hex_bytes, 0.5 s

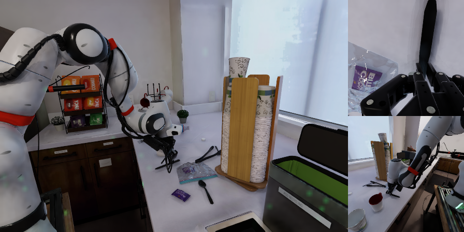R -36 487 830, 13 99 9, -56 0 83, 15. Camera 512, -1 27 96, 100 4 0

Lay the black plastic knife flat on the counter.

8137FF85C8027FF7F4FED
